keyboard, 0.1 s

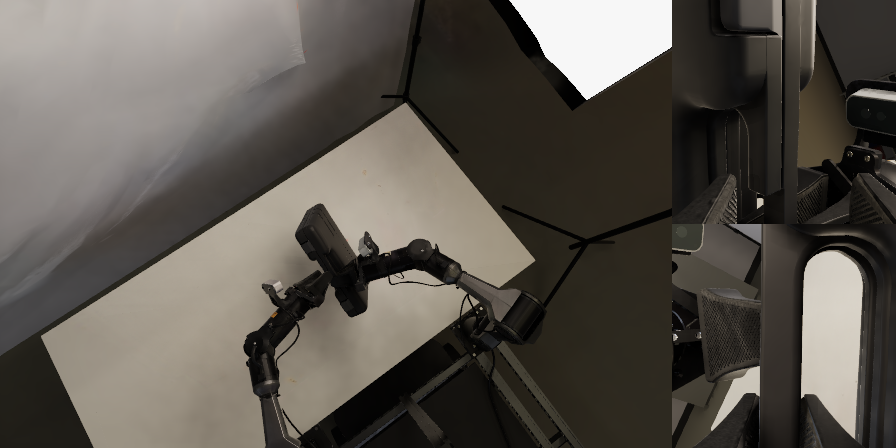R -2 1057 123, -94 26 -24, 10 83 55, 13. L -35 1027 127, 62 20 76, 48 -86 -16, 41. Camera 1342, 0 97 24, 100 0 0

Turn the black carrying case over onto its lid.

R> x13 L> d4 f2 w5 x5
